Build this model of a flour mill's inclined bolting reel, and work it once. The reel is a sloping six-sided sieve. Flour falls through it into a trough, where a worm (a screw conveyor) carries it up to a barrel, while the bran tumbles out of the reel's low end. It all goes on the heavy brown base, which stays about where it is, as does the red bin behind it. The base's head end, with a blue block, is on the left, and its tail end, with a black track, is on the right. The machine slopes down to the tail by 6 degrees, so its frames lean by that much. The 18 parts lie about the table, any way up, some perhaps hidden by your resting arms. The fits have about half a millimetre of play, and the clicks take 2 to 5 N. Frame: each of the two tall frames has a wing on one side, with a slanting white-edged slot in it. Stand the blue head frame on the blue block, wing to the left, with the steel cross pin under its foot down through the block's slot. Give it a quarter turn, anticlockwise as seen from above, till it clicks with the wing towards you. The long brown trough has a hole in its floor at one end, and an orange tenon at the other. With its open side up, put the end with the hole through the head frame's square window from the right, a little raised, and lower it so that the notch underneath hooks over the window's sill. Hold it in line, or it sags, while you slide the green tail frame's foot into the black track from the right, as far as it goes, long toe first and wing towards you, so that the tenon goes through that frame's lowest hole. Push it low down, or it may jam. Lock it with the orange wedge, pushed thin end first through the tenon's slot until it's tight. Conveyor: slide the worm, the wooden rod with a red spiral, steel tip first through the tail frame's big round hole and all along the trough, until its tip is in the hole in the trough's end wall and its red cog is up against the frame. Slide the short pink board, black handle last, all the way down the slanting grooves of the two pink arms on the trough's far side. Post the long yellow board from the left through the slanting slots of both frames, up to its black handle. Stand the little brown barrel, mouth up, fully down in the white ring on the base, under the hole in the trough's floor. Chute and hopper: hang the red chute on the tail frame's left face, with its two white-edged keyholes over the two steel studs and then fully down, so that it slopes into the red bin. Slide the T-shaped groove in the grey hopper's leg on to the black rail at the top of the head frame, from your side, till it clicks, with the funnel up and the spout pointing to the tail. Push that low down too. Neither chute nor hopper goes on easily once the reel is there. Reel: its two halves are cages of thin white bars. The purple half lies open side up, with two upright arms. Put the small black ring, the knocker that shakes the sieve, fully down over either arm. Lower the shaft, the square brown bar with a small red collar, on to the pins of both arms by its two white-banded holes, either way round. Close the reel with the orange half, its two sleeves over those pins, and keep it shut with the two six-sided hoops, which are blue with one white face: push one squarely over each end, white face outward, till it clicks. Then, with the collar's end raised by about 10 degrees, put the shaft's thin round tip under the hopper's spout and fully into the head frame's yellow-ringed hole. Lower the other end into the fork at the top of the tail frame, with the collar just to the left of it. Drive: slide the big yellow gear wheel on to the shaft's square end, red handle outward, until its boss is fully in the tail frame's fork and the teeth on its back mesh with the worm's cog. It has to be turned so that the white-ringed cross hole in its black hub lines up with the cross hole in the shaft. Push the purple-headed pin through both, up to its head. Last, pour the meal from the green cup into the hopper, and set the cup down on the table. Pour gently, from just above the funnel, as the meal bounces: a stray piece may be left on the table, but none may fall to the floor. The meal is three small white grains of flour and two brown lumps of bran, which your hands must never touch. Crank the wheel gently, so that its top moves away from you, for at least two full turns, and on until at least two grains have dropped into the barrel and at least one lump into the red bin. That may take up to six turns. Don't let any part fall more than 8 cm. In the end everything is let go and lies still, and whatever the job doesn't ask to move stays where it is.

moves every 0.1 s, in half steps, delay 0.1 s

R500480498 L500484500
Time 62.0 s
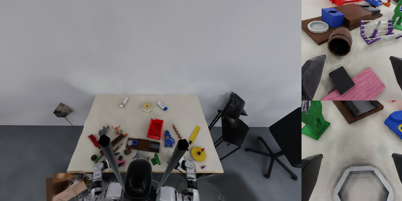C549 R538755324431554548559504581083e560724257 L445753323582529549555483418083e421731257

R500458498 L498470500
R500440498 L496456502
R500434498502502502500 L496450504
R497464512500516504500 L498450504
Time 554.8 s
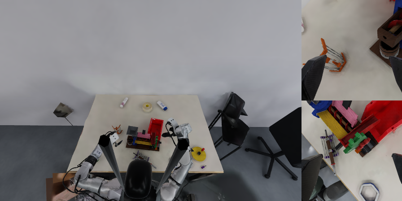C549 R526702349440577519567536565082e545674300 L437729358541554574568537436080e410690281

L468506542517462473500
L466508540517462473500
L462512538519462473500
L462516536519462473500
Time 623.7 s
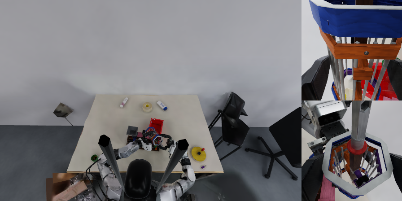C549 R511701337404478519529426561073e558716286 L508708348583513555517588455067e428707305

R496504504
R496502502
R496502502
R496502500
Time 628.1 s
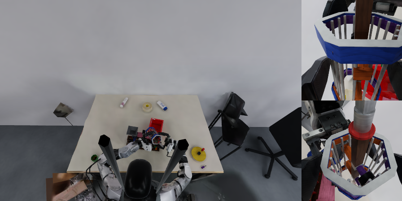C549 R508704341404479519528425560082e554718290 L508709348583513555516587454067e428707305

hold
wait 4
R522502497
R542506492
R558508491 L501488518489496511490
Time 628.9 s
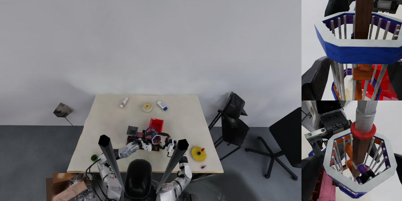C549 R510705340404479518527426561082e555718289 L508708348583513555517588455067e428706306

R562508489 L504476534479492519490
R565508475498506500500 L502472534469488522490
R566514455496506494500 L494476532467486520490
R550504457498506496500 L495488518471490516490
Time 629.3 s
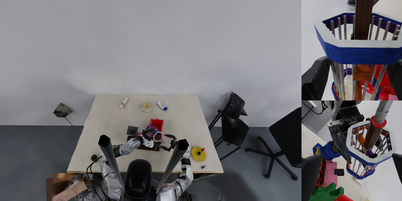C549 R522708336404480521529427562082e558718284 L508704353578529556508583446067e432700309

R527498447496504494500 L500496504473494513490
R513504435490502491500 L498500500473494515490
R508508425485502487500 L496498498475494515490
R480522457496504492500 L494508500475492517490
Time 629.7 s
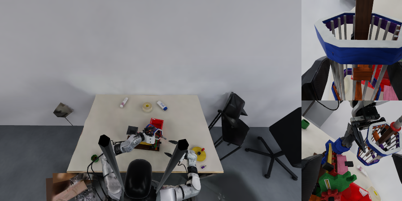C549 R527710325404487525527430567082e563716274 L509702353573543553502576435067e435694311

R459540486502510498500 L490518501477490519490
R448556505506512500500 L488524501479490521490
R444566507496516504500 L484528503479488523490
R438564509491518510500 L484532507479486525490
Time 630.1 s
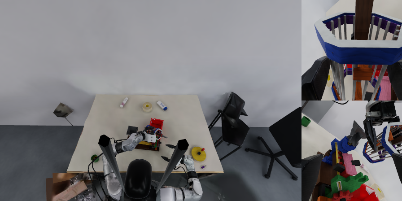C549 R519716325407484532534430563082e563719268 L507705352565557551497568427067e439689312

R446554507489516511500 L484528507483486523490
R452548508489522513500 L482526507479480523490
R457544512487530515500 L480524505477476525490
R455546512491536514500 L484520501473472525490
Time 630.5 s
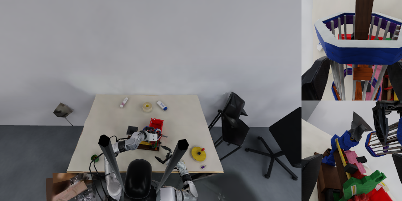C549 R510725326414477546550439562082e557727264 L505709353551570549495560420067e444685312

R455546512495540510500 L480518499473468525490
R448548507502540508500 L478520499475466527490
R442548503508540504500 L472524501479466527490
R438538495514536501500 L464536508488470531490
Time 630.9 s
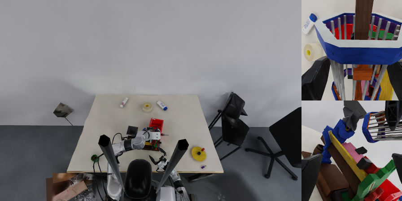C549 R502732329431470566569445547082e546736258 L503711352532583547500549413067e452680312

R439530489516530499500 L463542512493474528490
R447522485514522497500 L465538514497480526490
R453512482512514497500 L475518513501486516490
R459504482512510497500 L483504511502490508490
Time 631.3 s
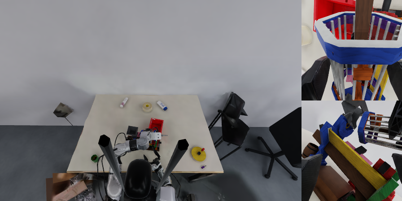C549 R494735328443463574576441529082e535741255 L499718353515588546502546411067e457679312

R463502484510506499500 L490494509504494504490
R467502484508504500500 L494494506504496502490
R469502484506502502500 L494494506
R469498484504502502500 L494494506
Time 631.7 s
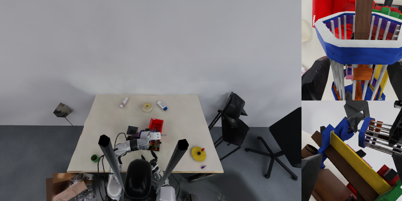C549 R491735327448459575577439520082e530742254 L498718353514588546503546411067e457679312

R467498484504500502500 L494494504
R467498484504500502500 L496496504
R471496483 L496498502
R477500487
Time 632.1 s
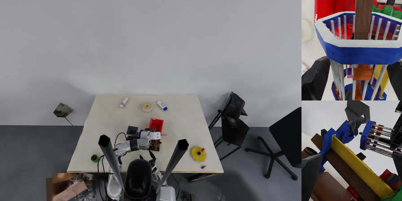C549 R488734326450456575577439517082e528742254 L498717354513587548504548412067e457679312

R483500489
R483500489
R483500489
R483498489
